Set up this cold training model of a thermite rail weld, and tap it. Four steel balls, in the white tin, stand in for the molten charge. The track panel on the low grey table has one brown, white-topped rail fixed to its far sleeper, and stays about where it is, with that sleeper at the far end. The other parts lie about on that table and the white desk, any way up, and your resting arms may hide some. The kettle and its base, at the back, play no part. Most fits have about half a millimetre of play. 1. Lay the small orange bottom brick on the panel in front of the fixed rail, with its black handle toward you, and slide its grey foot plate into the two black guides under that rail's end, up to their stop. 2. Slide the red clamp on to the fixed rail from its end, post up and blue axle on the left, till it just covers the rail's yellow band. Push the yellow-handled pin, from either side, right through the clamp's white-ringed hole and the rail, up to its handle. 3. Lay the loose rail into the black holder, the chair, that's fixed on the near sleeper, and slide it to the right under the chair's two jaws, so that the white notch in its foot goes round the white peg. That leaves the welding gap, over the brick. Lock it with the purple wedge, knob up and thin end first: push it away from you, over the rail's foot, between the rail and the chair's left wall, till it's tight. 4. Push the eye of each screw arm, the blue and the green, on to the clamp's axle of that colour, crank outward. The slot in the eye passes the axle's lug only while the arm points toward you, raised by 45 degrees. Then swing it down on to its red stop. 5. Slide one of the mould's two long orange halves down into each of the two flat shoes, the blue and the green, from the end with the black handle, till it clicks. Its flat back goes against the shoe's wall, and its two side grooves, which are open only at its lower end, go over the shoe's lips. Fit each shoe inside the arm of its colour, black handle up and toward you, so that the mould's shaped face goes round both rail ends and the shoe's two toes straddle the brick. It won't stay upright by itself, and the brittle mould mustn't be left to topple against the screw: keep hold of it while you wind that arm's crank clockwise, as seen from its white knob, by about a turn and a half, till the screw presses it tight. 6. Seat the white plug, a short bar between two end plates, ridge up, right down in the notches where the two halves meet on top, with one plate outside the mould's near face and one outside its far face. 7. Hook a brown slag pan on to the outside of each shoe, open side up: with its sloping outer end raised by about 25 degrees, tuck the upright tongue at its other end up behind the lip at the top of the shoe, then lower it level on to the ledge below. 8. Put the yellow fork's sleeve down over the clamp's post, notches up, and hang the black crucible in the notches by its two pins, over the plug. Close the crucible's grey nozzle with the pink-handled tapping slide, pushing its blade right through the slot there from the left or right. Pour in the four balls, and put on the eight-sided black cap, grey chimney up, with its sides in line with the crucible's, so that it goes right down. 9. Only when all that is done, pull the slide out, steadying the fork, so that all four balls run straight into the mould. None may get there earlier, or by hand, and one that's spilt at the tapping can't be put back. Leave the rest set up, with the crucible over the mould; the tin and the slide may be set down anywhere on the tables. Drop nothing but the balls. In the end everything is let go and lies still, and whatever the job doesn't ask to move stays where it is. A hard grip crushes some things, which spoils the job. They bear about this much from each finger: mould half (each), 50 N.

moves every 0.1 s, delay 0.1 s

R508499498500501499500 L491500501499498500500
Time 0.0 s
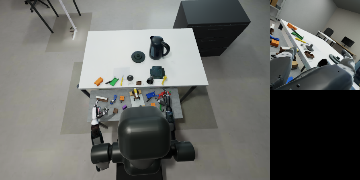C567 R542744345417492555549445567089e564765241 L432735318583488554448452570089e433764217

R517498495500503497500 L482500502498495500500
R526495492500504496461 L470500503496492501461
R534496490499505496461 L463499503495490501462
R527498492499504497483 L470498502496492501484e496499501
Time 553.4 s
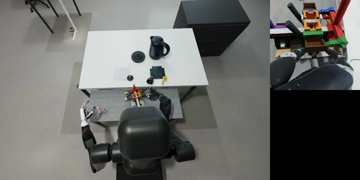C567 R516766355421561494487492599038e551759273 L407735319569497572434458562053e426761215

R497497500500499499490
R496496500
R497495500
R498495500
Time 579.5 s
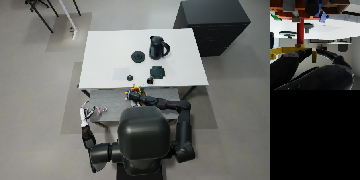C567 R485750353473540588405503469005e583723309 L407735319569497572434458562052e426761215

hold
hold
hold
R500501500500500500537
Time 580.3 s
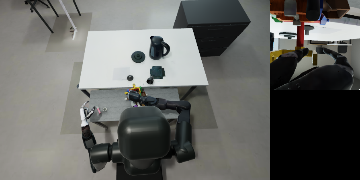C567 R485752353473541587405504469030e582723309 L407735319569497572434458562052e426761215

R500497500
R501497498
R502496495
R502494491
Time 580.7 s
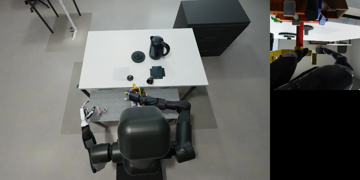C567 R485751352472541587405504468031e582723309 L407735319569497572434458562052e426761215

R504495491
R503496493
R504497495
R504497494
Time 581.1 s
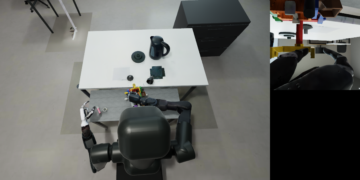C567 R485749349472541587405503468031e584723308 L407735319569497572434458562052e426761215

R503497493
R503497493
R503497493
R503498496
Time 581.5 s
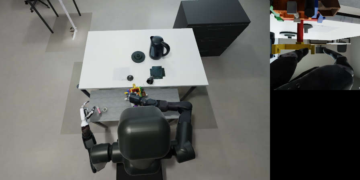C567 R486748347472541587405502468031e585723308 L407735319569497572434458562052e426761215

R503500498
R502501500
hold
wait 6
R503490500498503500500
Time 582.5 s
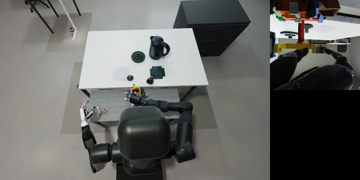C567 R487748346472541587405503469031e586723308 L407735319569497572434458562052e426761215

R505481499496505500500
R511474509495510502493
R517472522496514502493
R523481529497514502500
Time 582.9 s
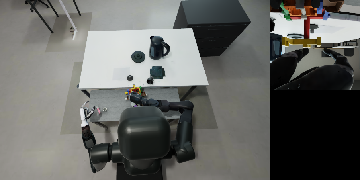C567 R490743347482547586402501479030e586721309 L407735319569497572434458562052e426761215

R525490529497513501500
R524497526497512500500
R526501524497512500500
R528504522496513501500
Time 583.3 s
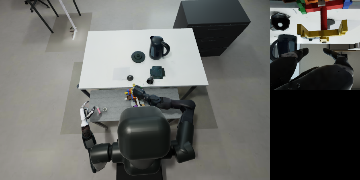C567 R499740358496551586400501496030e588718309 L407735319569497572434458562052e426761215

R530506521496513501500
R532508517495512500500
R535512513494512500500
R536512512494512500500
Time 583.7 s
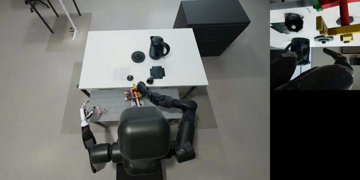C567 R508741364508555583400501509030e590718309 L407735319569497572434458562052e426761215

R536515509494511501500
R536518507493510502500
R536520505493510502500
R532521507494510503500
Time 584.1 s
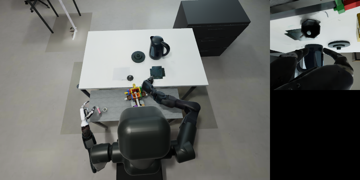C567 R522747369520562576403502525030e596718305 L407735319569497572434458562052e426761215

R526521508495509504500
R520519507496507504500
R516516505497505503500
R511511504498504502500e501509493
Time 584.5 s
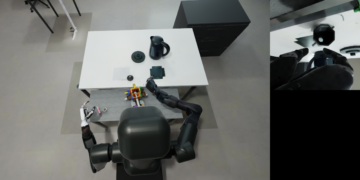C567 R531754372525567570406500534030e598721302 L407735319569497572434458562052e426761215

R509509503498504502500e500509494
R506509503498503503500
R504510502498502502500
R503509501498502502500
